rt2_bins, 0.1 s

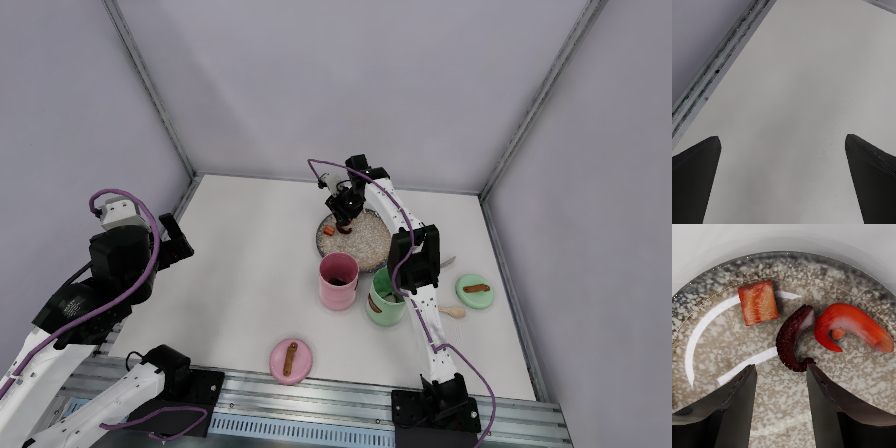R 506 -49 86, 23 48 -85, 90 -44 0, 37. L 226 337 297, 85 41 -32, 45 -89 7, 89. Camera -113 -68 834, 62 4 -78, 9 -100 2

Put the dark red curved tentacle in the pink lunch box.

0 128 129 128 124 127 123 151 128 128 128 128 128 128 0
